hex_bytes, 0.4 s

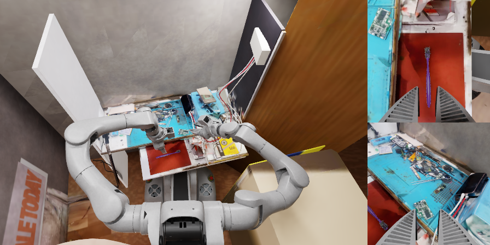R 76 1089 647, -52 71 48, 57 -13 81, 39. L -99 1168 540, 15 99 4, 27 0 -96, 31. Camera 1267, 1 85 53, 100 -2 0

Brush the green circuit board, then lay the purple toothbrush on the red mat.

7FF7FB802800800800AAA80B80877B800800800BB8
